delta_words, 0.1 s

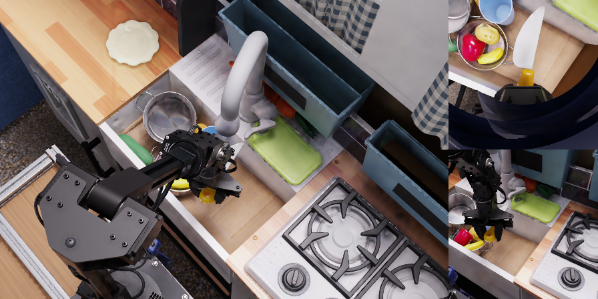R -23 822 291, -1 100 -2, 94 0 -34, 27. Camera 844, 0 92 40, 100 0 0

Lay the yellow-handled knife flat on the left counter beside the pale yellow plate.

R left 2 up 1 away 1 tipaway 0 close 27
